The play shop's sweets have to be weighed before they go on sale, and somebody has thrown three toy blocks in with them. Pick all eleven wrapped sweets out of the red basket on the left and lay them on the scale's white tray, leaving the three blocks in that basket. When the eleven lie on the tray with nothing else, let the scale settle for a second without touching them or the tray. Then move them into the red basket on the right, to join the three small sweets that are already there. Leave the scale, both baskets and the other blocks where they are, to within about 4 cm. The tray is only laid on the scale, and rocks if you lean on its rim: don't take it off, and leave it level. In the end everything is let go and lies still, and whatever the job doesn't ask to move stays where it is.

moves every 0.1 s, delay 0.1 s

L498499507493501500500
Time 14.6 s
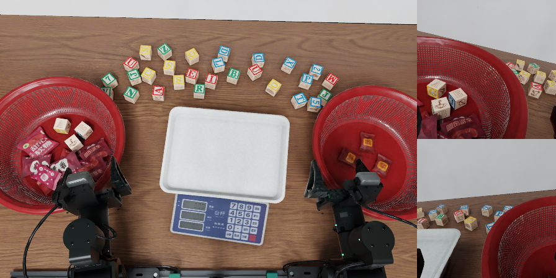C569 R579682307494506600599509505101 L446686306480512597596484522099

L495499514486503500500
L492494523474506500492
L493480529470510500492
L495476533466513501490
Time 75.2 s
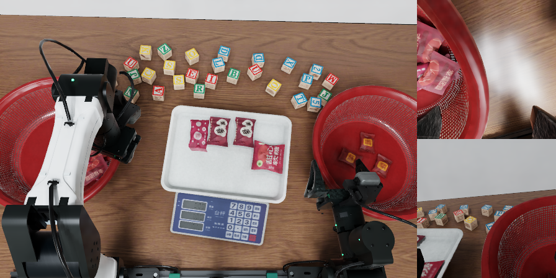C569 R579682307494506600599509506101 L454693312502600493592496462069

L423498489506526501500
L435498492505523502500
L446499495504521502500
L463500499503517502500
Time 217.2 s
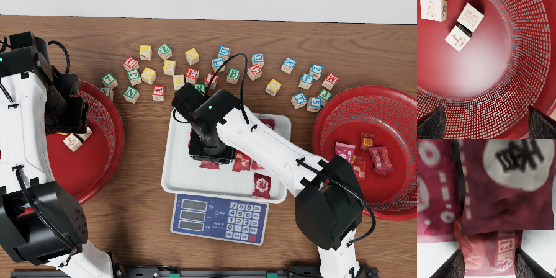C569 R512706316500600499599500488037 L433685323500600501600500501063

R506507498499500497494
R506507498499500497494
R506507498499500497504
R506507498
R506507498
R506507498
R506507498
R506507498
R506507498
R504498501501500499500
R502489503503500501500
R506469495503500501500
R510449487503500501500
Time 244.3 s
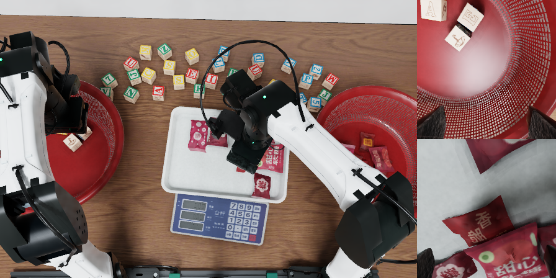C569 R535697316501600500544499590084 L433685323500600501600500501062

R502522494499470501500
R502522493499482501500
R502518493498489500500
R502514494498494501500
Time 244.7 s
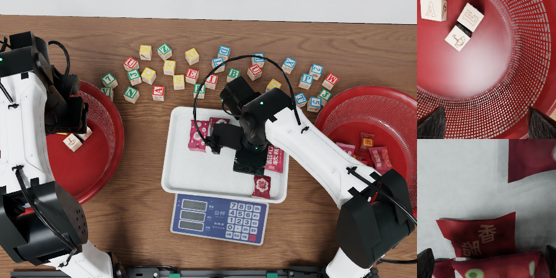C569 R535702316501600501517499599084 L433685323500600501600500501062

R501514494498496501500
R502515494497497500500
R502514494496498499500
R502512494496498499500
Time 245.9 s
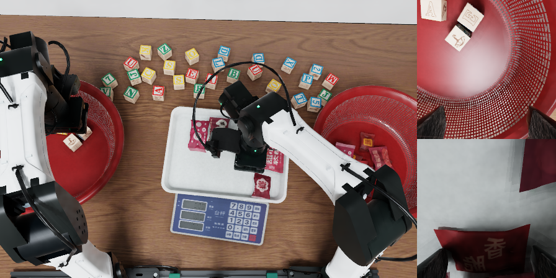C569 R535706316502600500513500599061 L433685323500600501600500501062

R501505495497499500487
R501505495498500500487
R501505495498500500487
R502505495497500500487
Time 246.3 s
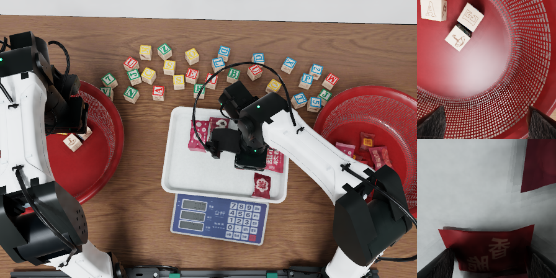C569 R535706316502600500513500599055 L433685323500600501600500501062

R502505495497500500494
R501505495498500500494
R501504495498500500494
R502505495498500500504
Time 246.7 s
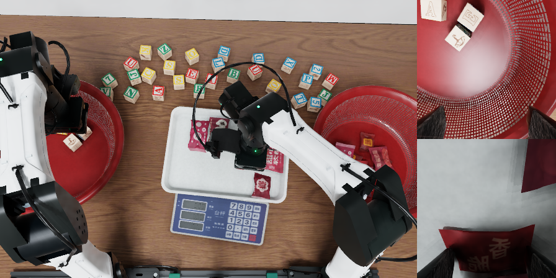C569 R535706316502600500513500599055 L433685323500600501600500501062

R502505495
R502505495
R502505495
R502505495
R502505495
R502505495
R500496499500500502500
R498487502503500503500
R504466503503500503500
R511447504503501503500
R532441512505503505500
R553445521508506507500
R573461520506508505500
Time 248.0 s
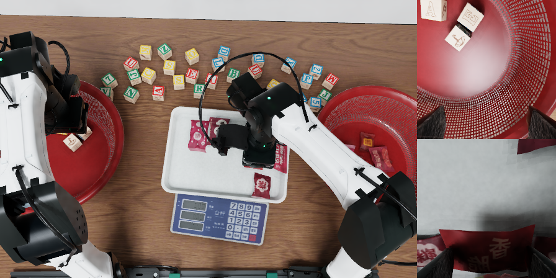C569 R541697316502600498514502599055 L433685323500600501600500501062

R580475518505507502500
R580483515504506501500
R582488510502505501500
R582489507501505500500
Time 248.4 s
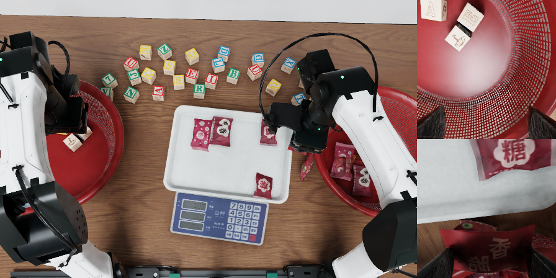C569 R567691323499600500528500596055 L433685323500600501600500501062

R582489507501505500500
R581489511502504500500
R582491516503505500500
R576509514502504499500
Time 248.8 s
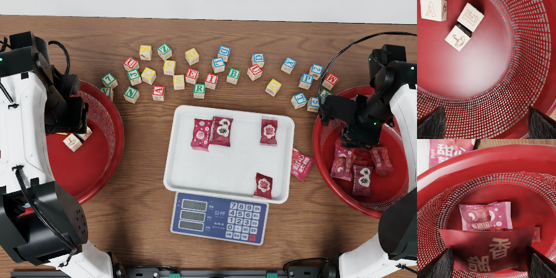C569 R595690325499600499538501592055 L433685323500600501600500501062

R569525512501504499500
R546547509501503499500
R527561505500504499500
R509562495498502501500
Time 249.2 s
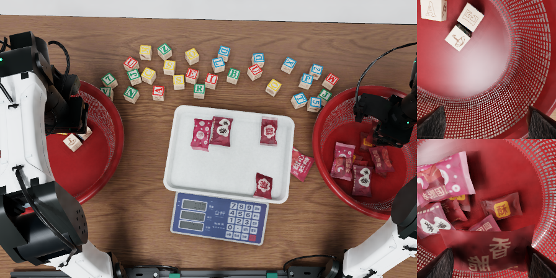C569 R616701330500600501544499590055 L433685323500600501600500501062

R503558492497502501500
R503540493
R503525494
R504511496499502501514
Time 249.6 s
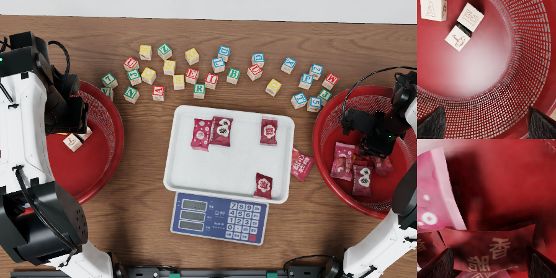C569 R616719329500600500544500590055 L433685323500600501600500501062

R504504497500502500514
R504501498500502500509
R504501498
R505500498
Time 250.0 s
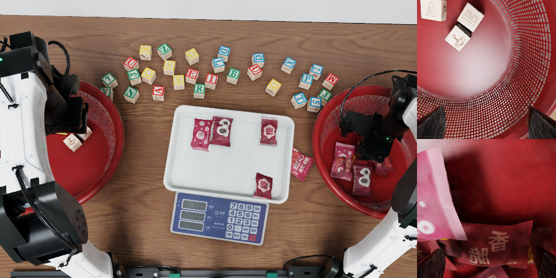C569 R616721328500600499544501590068 L433685323500600501600500501062

R505500498
R504500498
R503500499
hold
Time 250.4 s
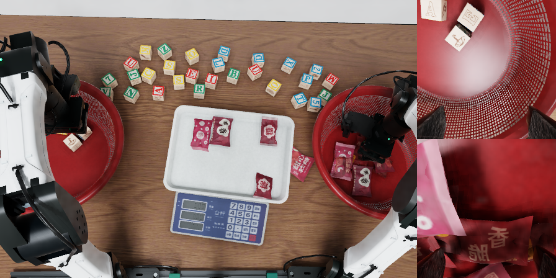C569 R617721328500600499545501589068 L433685323500600501600500501062

R501493499
R500486499
R501464502
R502442505
R500420513506507497500
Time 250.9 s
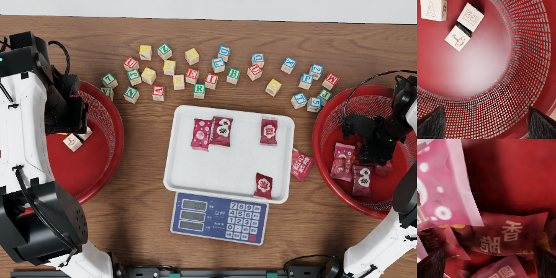C569 R616718325497600493546508589068 L433685323500600501600500501062

R497408516509514496500
R473420517509526495495
R451439517509534495495
R428464514506541497494
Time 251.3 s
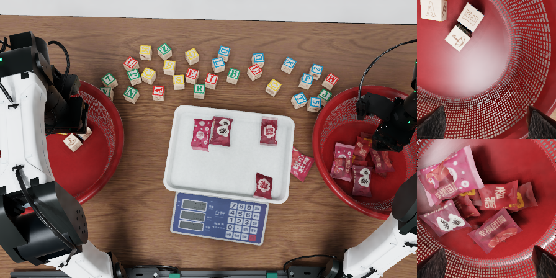C569 R612696327498600494558506581065 L433685323500600501600500501062

R421479513506547498500
R420485510505552498494
R419489506505555499500
R419491504504555500495
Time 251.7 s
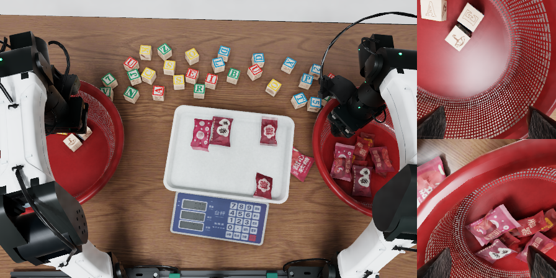C569 R587692331501600496584501554058 L433685323500600501600500501062

R419492505504554500500
R427492507504547501500
R433494509504541501500
R452495507503531501500
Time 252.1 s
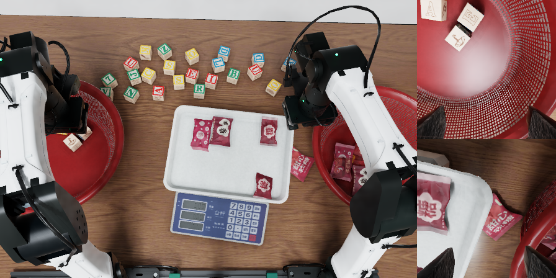C569 R562692332502600498599498513054 L433685323500600501600500501062

R465495505502523501500
R480493504502514502500
R488492504502509502500
R491492503502504502500
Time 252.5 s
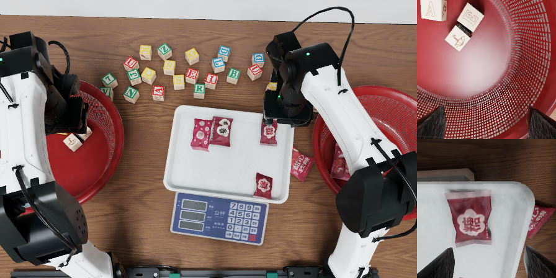C569 R552693333502600498600498492054 L433685323500600501600500501062

R491492503502502502500
R491492502
R491492503
R493494502
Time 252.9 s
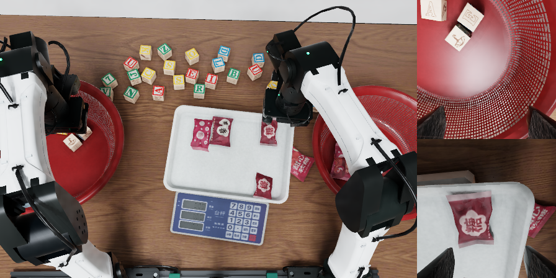C569 R552692333502600499599498489054 L433685323500600501600500501062

R495497501
R498499499
hold
hold
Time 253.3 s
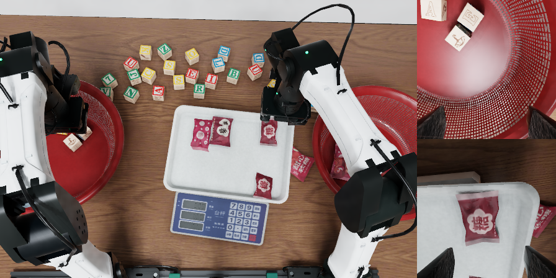C569 R550691334501600500599499489054 L433685323500600501600500501062

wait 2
R497507498500498500500
R494514496500497500500
R494527494499496499500
R497538492499496499500
R501533492498497499500
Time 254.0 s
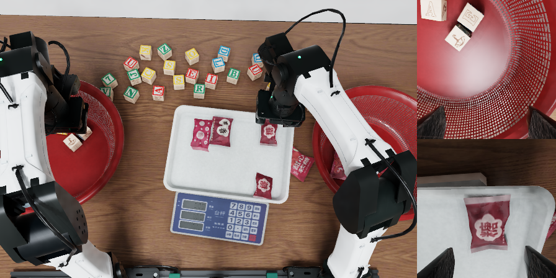C569 R548696334500600501600500491054 L433685323500600501600500501062

R503524492498498499500
R503516495
R503515495
R503514494
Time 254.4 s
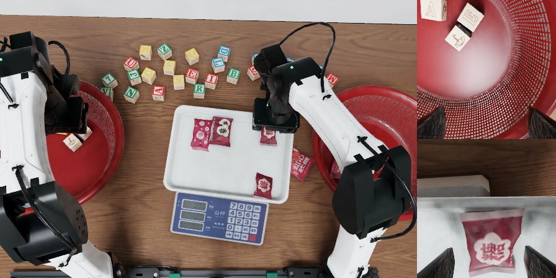C569 R548703333501600501600499492054 L433685323500600501600500501062

R502513495
R502510495
R502509495498498499500
R502508495498498499500
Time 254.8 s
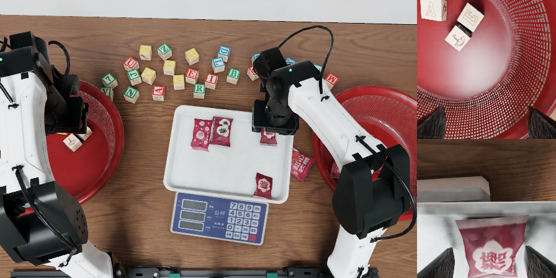C569 R548705333500600501600500492054 L433685323500600501600500501062

R502508495498498499500
R502508495498498499494
R503508495498498499494
R502507496498498499487
R502504498499499500487
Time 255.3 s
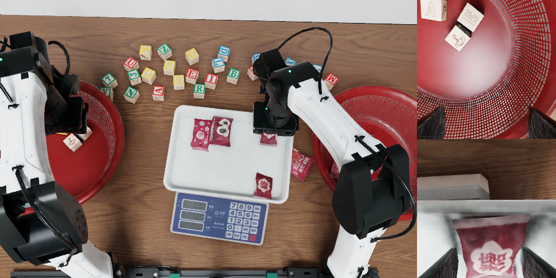C569 R548706332501600500600499493046 L433685323500600501600500501062

R501503499499499500487
R501501499500500500487
R501501499500500500487
R501501499500501500487
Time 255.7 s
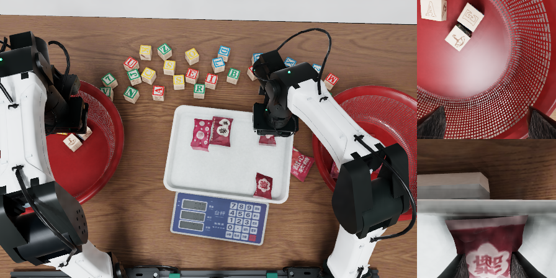C569 R548706332501600499600499494030 L433685323500600501600500501062

R501501499500501500494
R501501499500501499494
R501501499500500499494
R501501499500500500504
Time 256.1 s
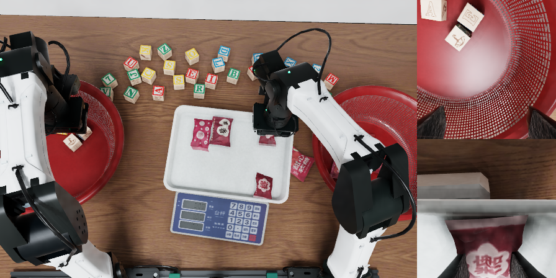C569 R548707332501600499600499494030 L433685323500600501600500501062

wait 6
R500494502502501500500
R499487506504501501500
R505467506504501501500
R511447505504500501500
R534442507505500502500
R556446510508501503500
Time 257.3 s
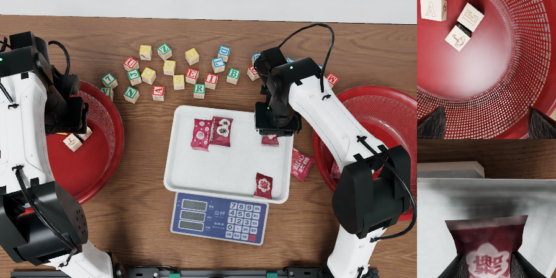C569 R550701330502600496600498495030 L433685323500600501600500501062

R575459505507501502500
R579468502507499502500
R579476496505496501500
R580483491502495500500
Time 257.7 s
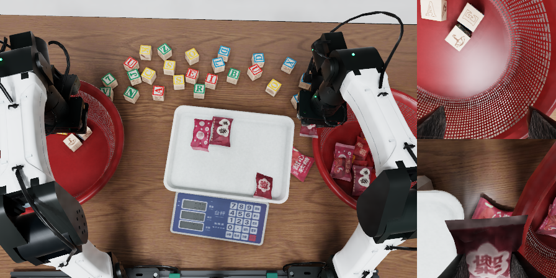C569 R573692333500600499599500490030 L433685323500600501600500501062

R579486491502494499500
R579486491502494499500
R574500492502494499500
R571513495503494499500
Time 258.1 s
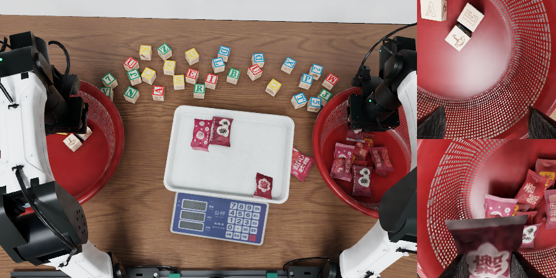C569 R600691329499600498599501489030 L433685323500600501600500501062

R549539498502494499500
R529561496499495499500
R511563493496496500500
R504554493496498500500
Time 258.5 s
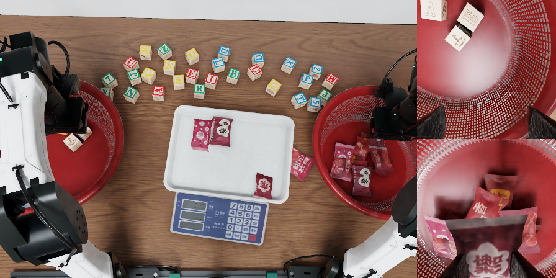C569 R616706329500600502600501493030 L433685323500600501600500501062

R503534496
R503521497
R504508499500500499514
R504501499500500499514
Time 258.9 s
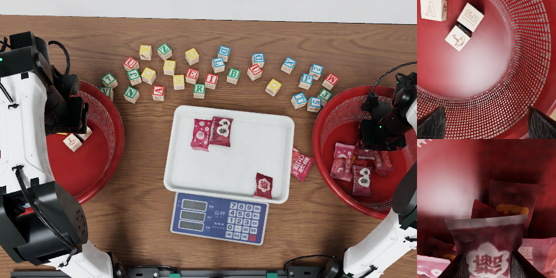C569 R615719328499600499600501495032 L433685323500600501600500501062

R504498500500501499509
R504498500
R504498500
R504498500
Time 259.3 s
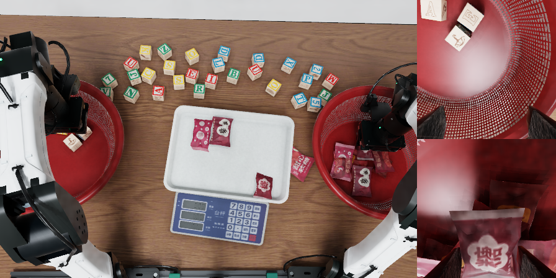C569 R615719328499600499600501495043 L433685323500600501600500501062

R504498500
R504498500
R503498501
R503498501
R502498501
R502498501
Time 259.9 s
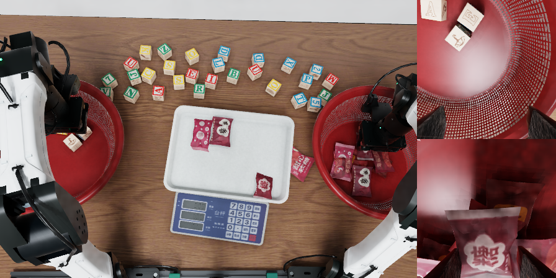C569 R616719328499600499600501495043 L433685323500600501600500501062

R501498502
R501498502
R501498502
R501498503
R501498502
R500499502
hold
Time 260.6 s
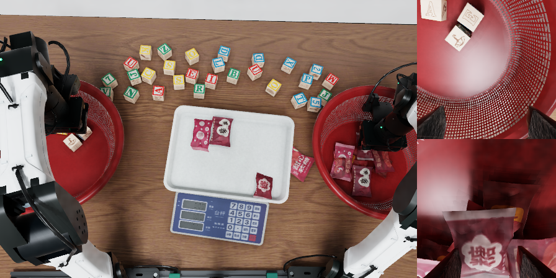C569 R616719328500600499600500494043 L433685323500600501600500501062

R500492500
R500483500
R500460501
R501441502
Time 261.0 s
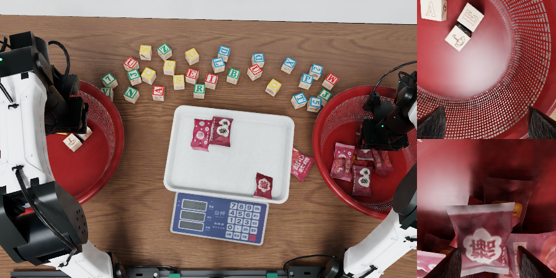C569 R616716327499600497600501494043 L433685323500600501600500501062

R492426502505500498500
R483418500507500497500
R459436490507501497500
R438460484507500497500
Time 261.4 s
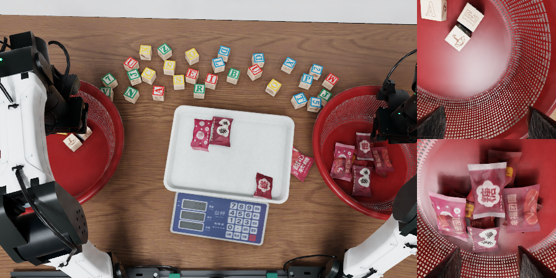C569 R614696325498600495600501493043 L433685323500600501600500501062

R422483473504501499506
R418498464500503501506
R420504462499506501506
R421505464500507501500
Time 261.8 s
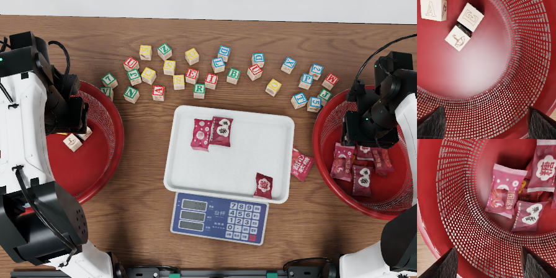C569 R589688318501600499600499496050 L433685323500600501600500501062

R421504465501508501500
R422504464501509501500
R430505466500509501500
R438505468500509501500
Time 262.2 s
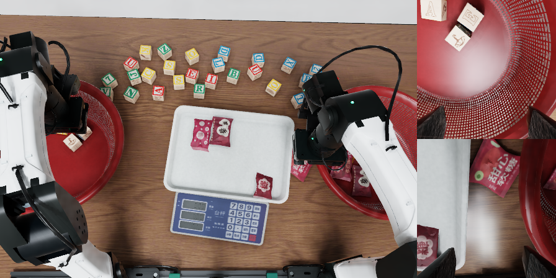C569 R562689308502600500600498497052 L433685323500600501600500501062

R456505476500509501500
R470504481500508501500
R486504488500506501500
R493504491499504501500
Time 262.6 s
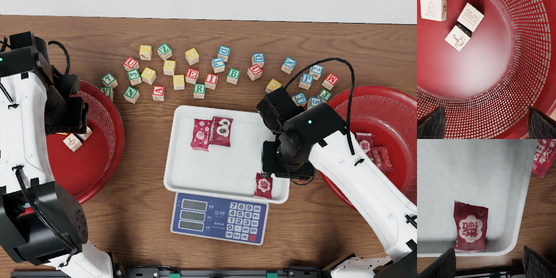C569 R548690302502600500600498491052 L433685323500600501600500501062

R497504493
R497504493
R497504493
R497504493
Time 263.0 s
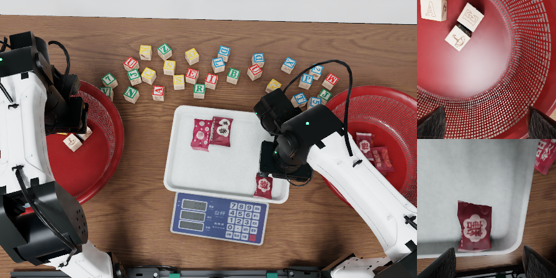C569 R547690302501600500599499487052 L433685323500600501600500501062

R498503494
R499501495
R499500498
R500499499
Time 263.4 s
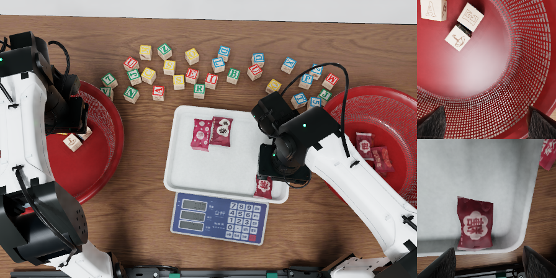C569 R547691300501600499599498488052 L433685323500600501600500501062

hold
hold
hold
hold
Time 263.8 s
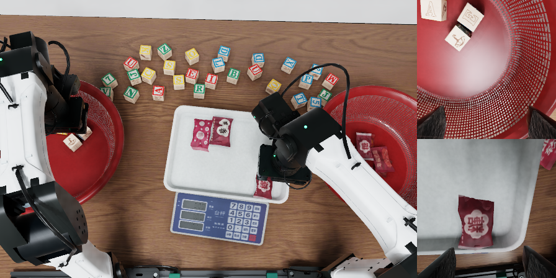C569 R547691300501600499599499488052 L433685323500600501600500501062

hold
R496507497500502499500
R493513493500504499500
R493526492500506499500
R496534494500507499500
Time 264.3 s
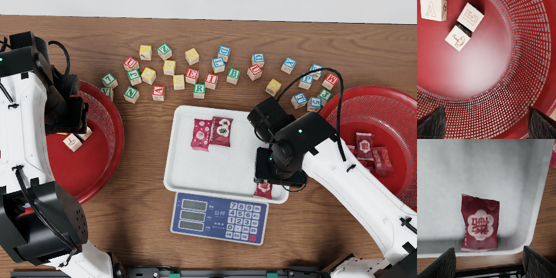C569 R545694299500600500599500487052 L433685323500600501600500501062

R500530496500506499500
R502521497499504498500
R502514499
R501512500
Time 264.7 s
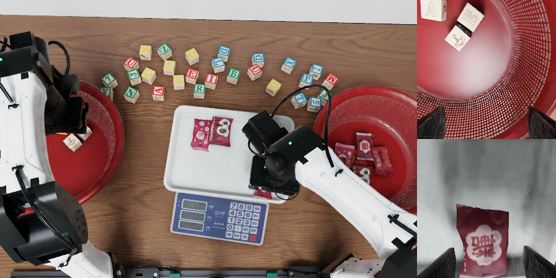C569 R544702298500600501599500483052 L433685323500600501600500501062

R501512500
R502512499498501498500
R502510499498501497500
R502509499497500497500
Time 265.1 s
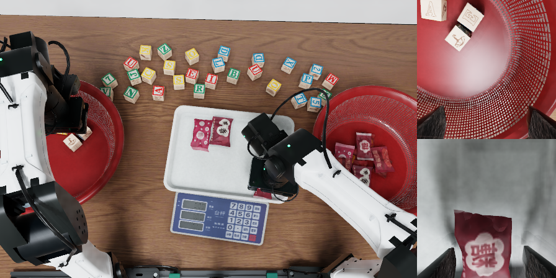C569 R544705298500600501598501482052 L433685323500600501600500501062

R501508500498500497500
R501507500498500497500
R502506500498500498494
R502506501498500498494
